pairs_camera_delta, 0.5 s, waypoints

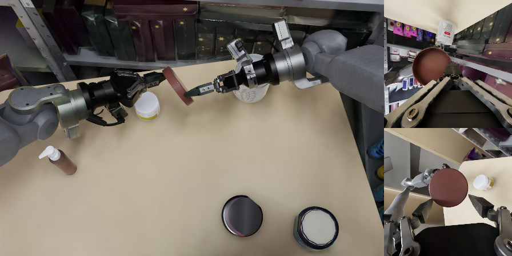R -10 -72 834, -96 28 10, 6 -13 99, 88. L -54 -116 857, 88 -31 36, -47 -73 50, 1. Camera 928, 0 -37 -93

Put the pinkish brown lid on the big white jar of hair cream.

R: position x=-6 y=-8 z=-2 rotation rx=+0.2 ry=-0.3 rz=+0.4 grip=-18 | L: position x=+0 y=+0 z=+0 rotation rx=-0.1 ry=+0.0 rz=+0.0 grip=-1
